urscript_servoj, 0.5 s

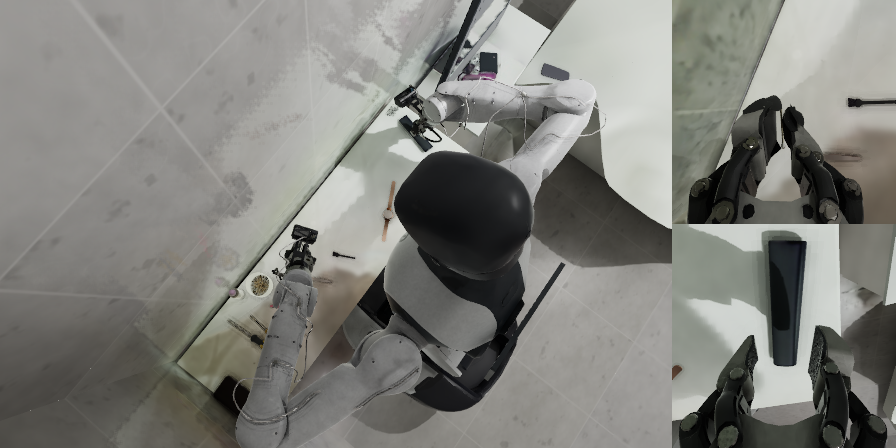R joints -10 3 -5 -117 5 37 54, 311 -426 57, 17 -4 -98, -23 -97 0, 52. L joints -20 -20 41 -130 29 3 -22, 352 143 129, 41 -53 -74, -89 -42 -19, 2. Camera 144 247 1383, 13 -17 -98, -78 -62 0
servoj([-0.1750, 0.0550, -0.0799, -2.0378, 0.0875, 0.6507, 0.9400]) # right
rq_move(146) # right
servoj([-0.3477, -0.3515, 0.7169, -2.2746, 0.5070, 0.0492, -0.3905]) # left
rq_move(250) # left

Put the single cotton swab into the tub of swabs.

rq_move(144) # right
servoj([-0.2893, -0.0442, 0.7801, -2.3511, 0.5123, 0.1346, -0.2104]) # left
rq_move(255) # left
